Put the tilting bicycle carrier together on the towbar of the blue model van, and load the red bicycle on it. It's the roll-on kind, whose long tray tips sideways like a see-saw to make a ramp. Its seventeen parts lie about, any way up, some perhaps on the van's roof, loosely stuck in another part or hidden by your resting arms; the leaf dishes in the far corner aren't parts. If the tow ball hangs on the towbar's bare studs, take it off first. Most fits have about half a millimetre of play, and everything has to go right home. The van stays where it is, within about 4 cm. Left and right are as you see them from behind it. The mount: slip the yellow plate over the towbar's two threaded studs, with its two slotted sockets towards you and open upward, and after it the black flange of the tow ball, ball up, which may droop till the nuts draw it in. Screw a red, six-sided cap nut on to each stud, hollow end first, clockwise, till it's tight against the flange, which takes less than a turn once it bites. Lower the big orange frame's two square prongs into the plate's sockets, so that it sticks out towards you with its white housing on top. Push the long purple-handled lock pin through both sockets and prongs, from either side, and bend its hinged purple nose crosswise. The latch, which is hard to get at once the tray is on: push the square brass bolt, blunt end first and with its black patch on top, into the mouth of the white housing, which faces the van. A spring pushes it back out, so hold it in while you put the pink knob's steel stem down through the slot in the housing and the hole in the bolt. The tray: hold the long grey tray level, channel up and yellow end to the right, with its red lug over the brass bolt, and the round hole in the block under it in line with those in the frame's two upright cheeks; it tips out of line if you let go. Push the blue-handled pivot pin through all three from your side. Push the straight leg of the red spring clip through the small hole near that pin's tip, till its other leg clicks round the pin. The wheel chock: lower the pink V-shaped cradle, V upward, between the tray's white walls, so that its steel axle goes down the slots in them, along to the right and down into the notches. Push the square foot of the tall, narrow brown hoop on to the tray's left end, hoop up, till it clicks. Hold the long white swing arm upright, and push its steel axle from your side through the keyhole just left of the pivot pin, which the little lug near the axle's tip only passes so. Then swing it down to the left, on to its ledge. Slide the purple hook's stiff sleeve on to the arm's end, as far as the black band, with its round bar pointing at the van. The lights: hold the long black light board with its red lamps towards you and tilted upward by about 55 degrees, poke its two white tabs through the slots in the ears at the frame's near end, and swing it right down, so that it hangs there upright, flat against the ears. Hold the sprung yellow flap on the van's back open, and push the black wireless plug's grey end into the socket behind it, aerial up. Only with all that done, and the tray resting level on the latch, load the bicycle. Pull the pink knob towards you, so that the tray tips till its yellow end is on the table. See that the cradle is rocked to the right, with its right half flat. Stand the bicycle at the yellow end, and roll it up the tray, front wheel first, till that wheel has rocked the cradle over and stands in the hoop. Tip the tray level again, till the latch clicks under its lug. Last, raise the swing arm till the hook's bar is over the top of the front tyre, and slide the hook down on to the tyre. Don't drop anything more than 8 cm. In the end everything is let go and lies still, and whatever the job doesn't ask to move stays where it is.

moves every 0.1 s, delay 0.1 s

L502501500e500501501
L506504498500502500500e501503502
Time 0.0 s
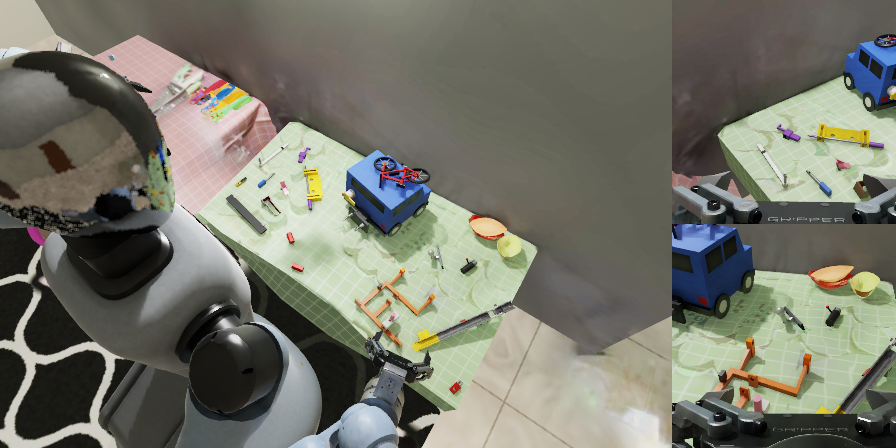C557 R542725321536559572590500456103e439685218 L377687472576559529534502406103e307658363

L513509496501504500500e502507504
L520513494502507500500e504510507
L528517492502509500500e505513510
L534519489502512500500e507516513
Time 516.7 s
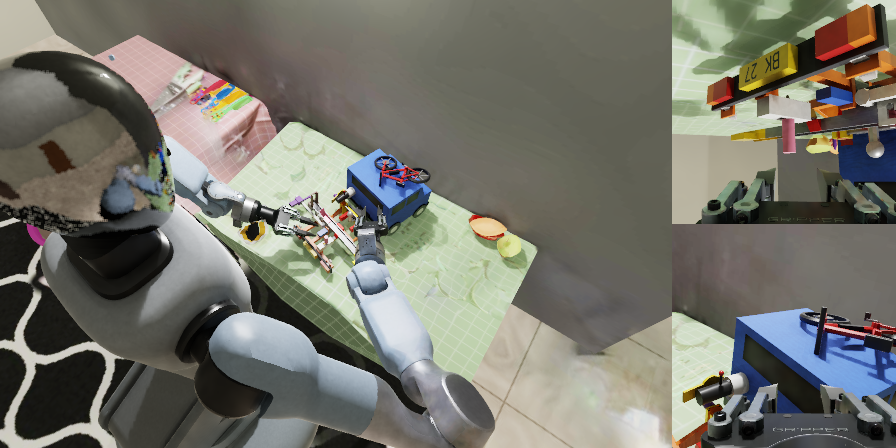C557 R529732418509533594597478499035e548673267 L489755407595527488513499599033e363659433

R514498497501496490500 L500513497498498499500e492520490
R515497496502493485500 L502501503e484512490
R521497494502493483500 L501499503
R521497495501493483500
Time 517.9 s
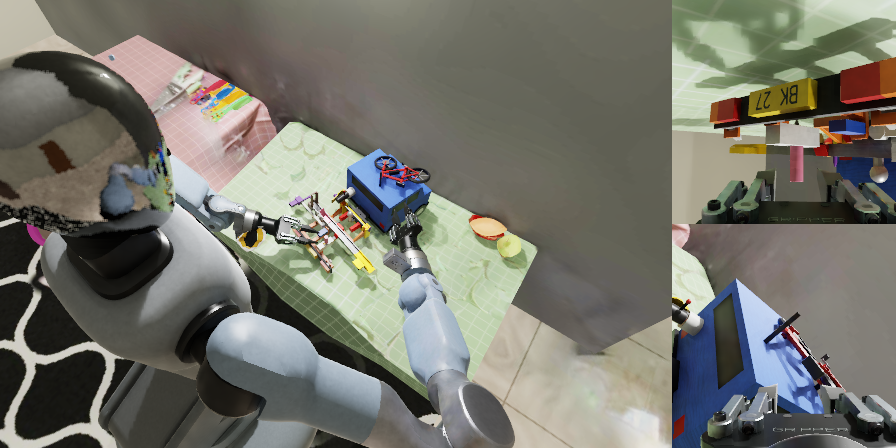C557 R548725414495521598557421520035e550663262 L489758406596526489512501599033e360668429

R523497501502493483500
R523498502502493483500
R522499504502493483500
R521498506502493484500
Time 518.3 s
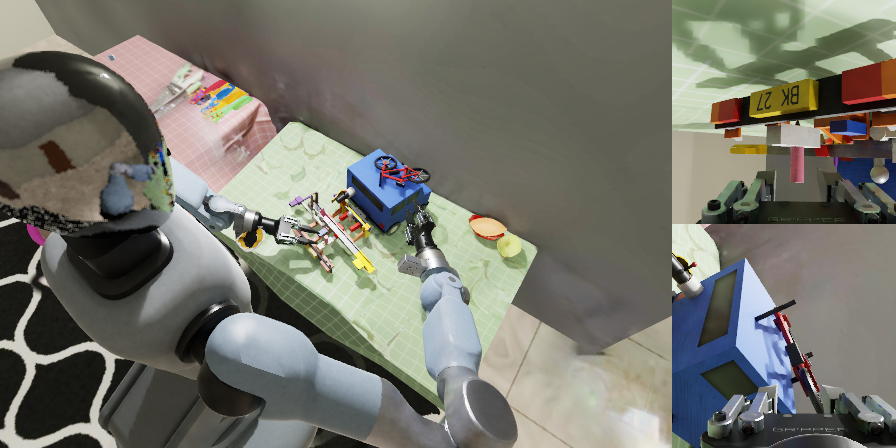C557 R556723415488520597530407522035e551662265 L489758406596526489511501599033e357670426

R515500504501497491500 Le490507492
R512501505500497491500 Le489507491
R508502508501495489500
R511499509502496490500
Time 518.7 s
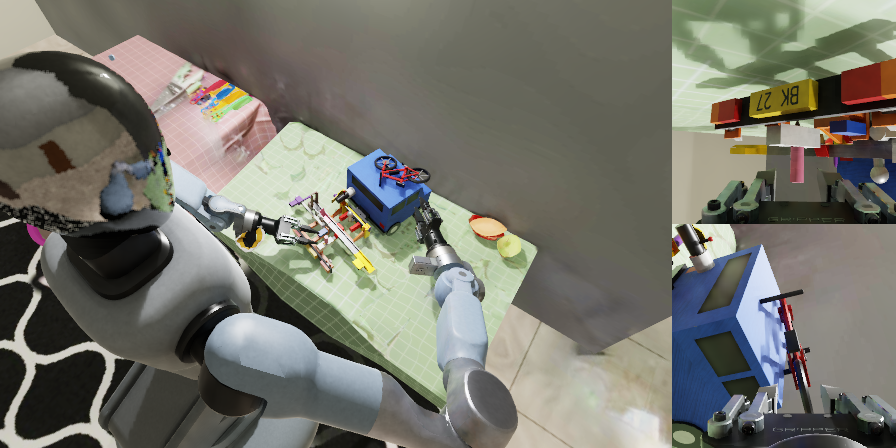C557 R560723417485520597517404522035e552662268 L489758406596526489511501599033e356671425

R508502504500498494500
R505502504500498495500
R502503506500497494500 Le492506493
R502502506500498494500 Le492506492
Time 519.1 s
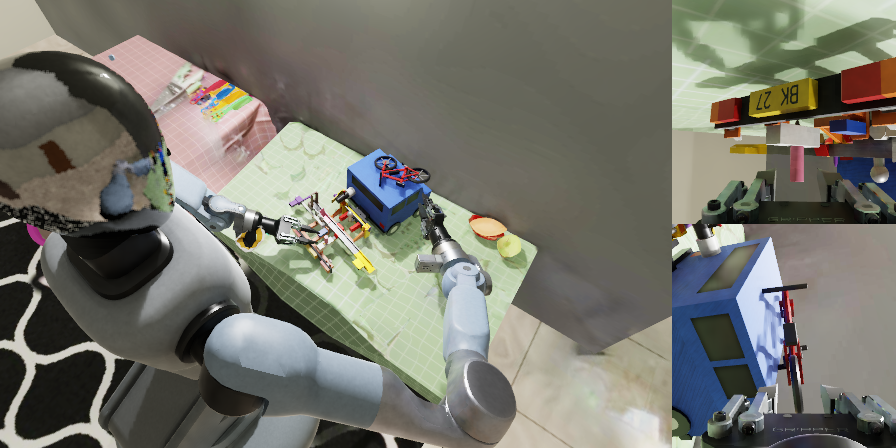C557 R561723420482520596508403522035e552662271 L489758406596526489512501599033e355672425

R503502505501498494500
R502502506501498494500
R502503506500498495500
R503501503500499497500
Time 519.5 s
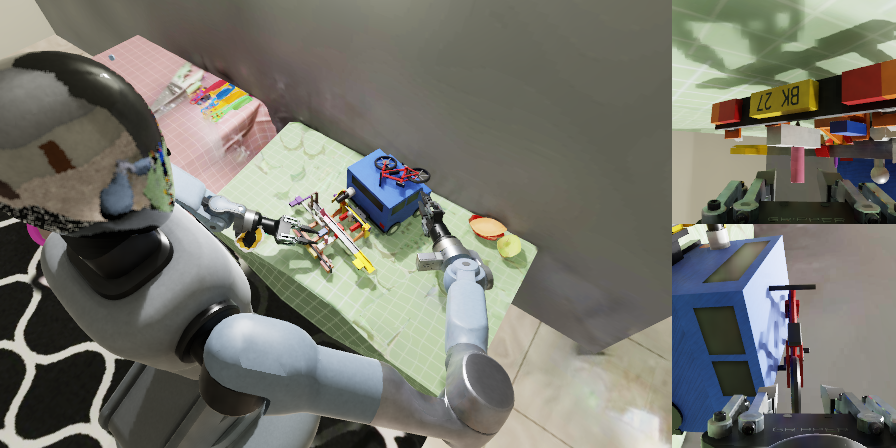C557 R562723422481520596499402521035e553663274 L489758406596526489511501599033e353673423

R503501501 Le495504496
R501502500 Le496503496
hold
hold
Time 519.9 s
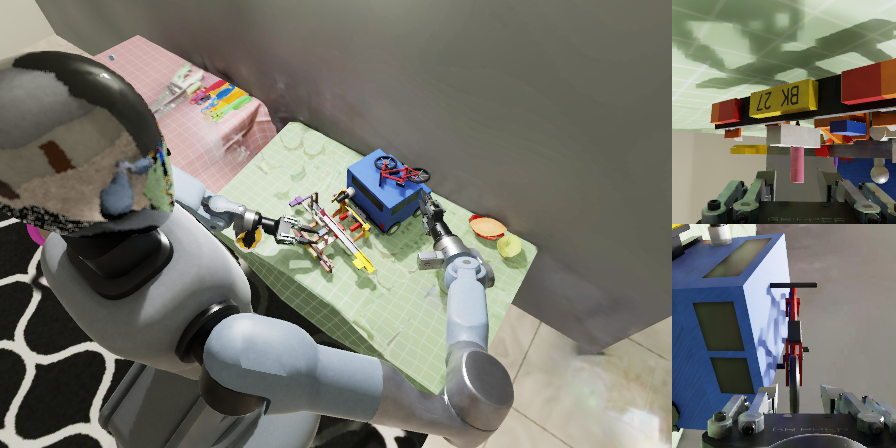C557 R562723422481521596499402521035e553663274 L489758406596526489511501599033e353674423

hold
hold
hold
hold
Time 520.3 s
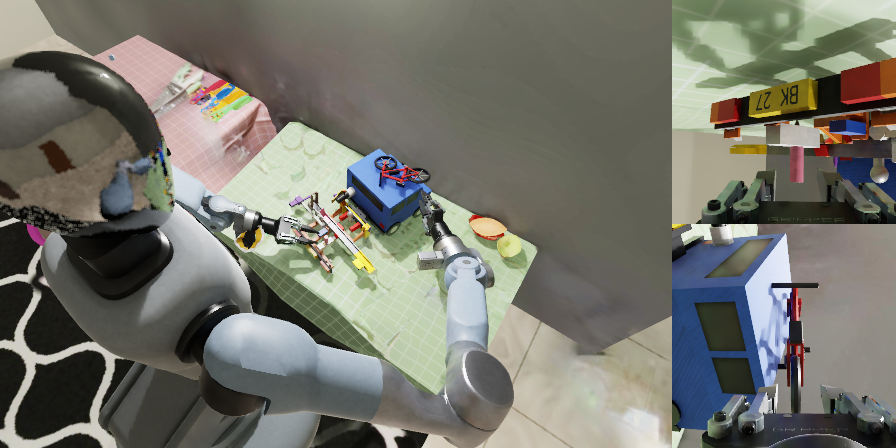C557 R562724422481521596499402521035e553663275 L489758406596526489511501599033e353674423

L507502500500502500500
L512503500500503500500
L513501502
L511501501
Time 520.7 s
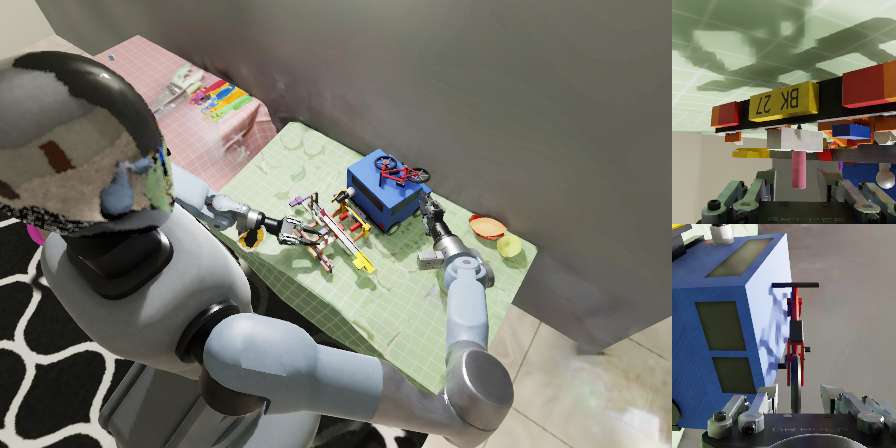C557 R562724422481521596498402521035e553663275 L492759406596526486514501599033e355675423

L509502500
L509501500e501510495
L506500501e498509494
L505500499
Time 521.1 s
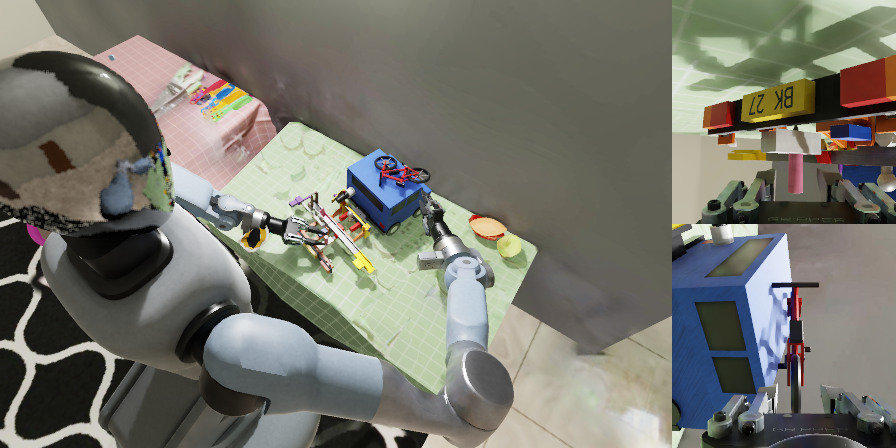C557 R562724422481521596498402521035e553663275 L494759406596526487514501599033e356678422

L506501498
L507501498
L507501499
L505500500
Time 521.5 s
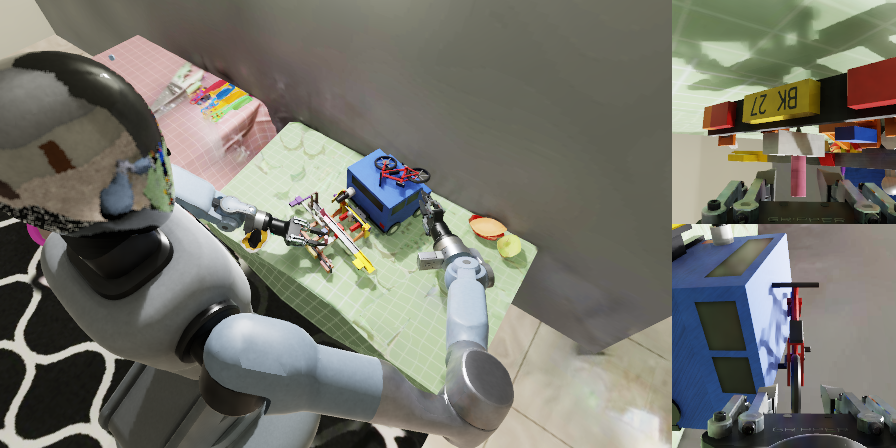C557 R562724422481521596498402521035e553663275 L496760405596526486514501599033e357679421

L503499501e499505496
L502499502e498504496
hold
hold
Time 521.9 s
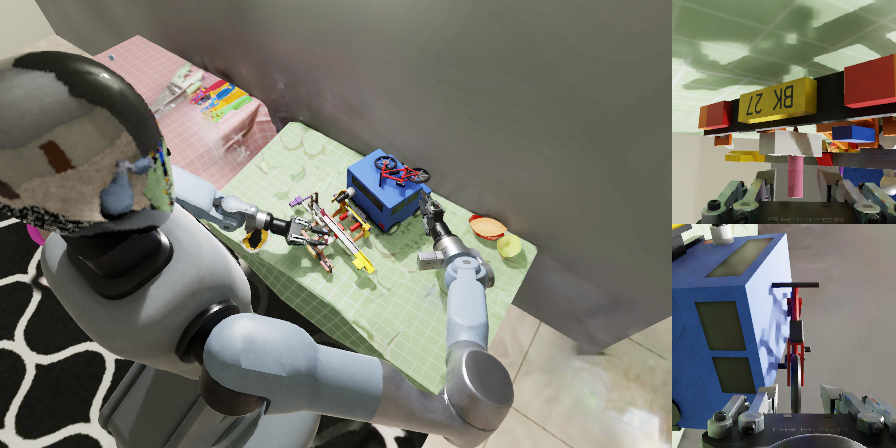C557 R562724422481521596498402521035e553663275 L497760406596526487514501599033e356680421

hold
hold
hold
L500500500500501500467
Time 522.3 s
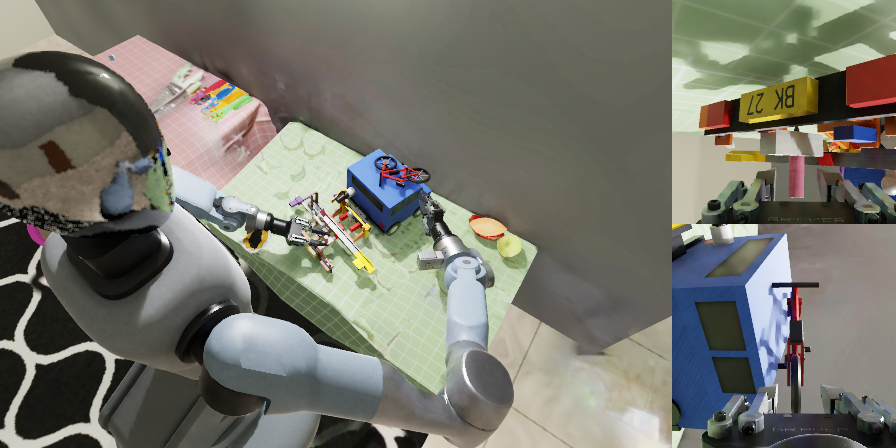C557 R562724422481521596498402521035e553663275 L497760406596526487514501599033e357680421

L500500500500501500467
L501499501500500500479
L501499500500500500490
L501499500500500499490
